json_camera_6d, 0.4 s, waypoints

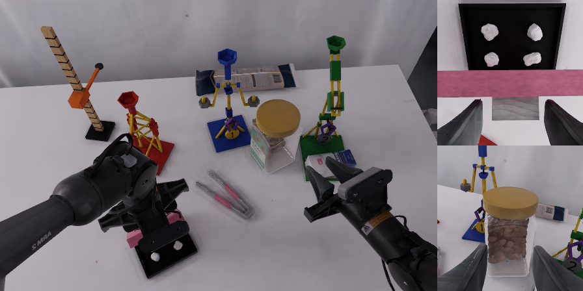R 188 41 625, -43 -61 67, 89 -39 22, 37. L -130 137 653, -3 48 88, -88 40 -26, 47. Camera 707, -4 -57 -82
{"right": {"position": [0.188, 0.041, 0.625], "rotation": [-0.122, -0.693, -0.710, 0.894, -0.387, 0.224], "gripper": 0.037}, "left": {"position": [-0.130, 0.137, 0.653], "rotation": [0.477, 0.777, -0.410, -0.878, 0.403, -0.257], "gripper": 0.047}}

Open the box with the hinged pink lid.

{"right": {"position": [0.188, 0.041, 0.625], "rotation": [-0.123, -0.695, -0.709, 0.895, -0.387, 0.224], "gripper": 0.036}, "left": {"position": [-0.130, 0.136, 0.651], "rotation": [0.436, 0.898, -0.062, -0.879, 0.409, -0.246], "gripper": 0.048}}
